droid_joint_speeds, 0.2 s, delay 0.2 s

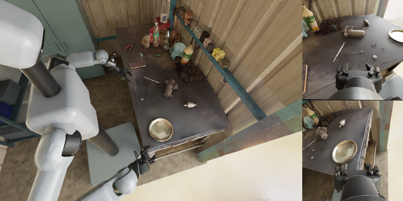R joints 57 -36 -109 128 82 -41 -1, 349 -295 105, 56 41 -72, 19 -91 -37, 65. L joints 104 -35 -64 -122 -36 42 30, 384 336 131, 62 -35 -70, -51 -86 -2, 68. Camera 274 -469 995, 19 51 -84, 94 -35 0

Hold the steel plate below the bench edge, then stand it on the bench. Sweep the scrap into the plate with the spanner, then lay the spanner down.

[0.26, 0.90, -0.48, -0.66, 0.97, 0.08, -0.11, 0.54, -1.07, 0.80, 1.37, 0.55, -0.52, -0.33, -0.16, 0.43]
